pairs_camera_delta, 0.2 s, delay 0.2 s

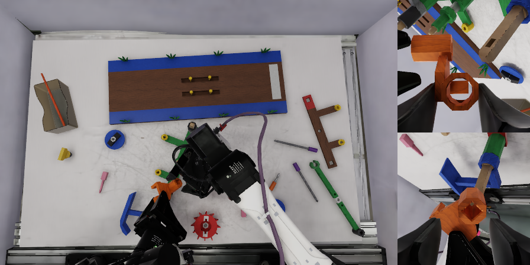R -51 126 651, -47 20 86, 73 63 26, 47. L -99 178 649, 29 -45 84, -65 56 52, 35. Camera 841, 1 -13 -99

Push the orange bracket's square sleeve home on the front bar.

R: position x=-6 y=+9 z=+16 rotation rx=-0.3 ry=+1.3 rz=-0.8 grip=+1 | L: position x=+0 y=+0 z=+0 grip=-35
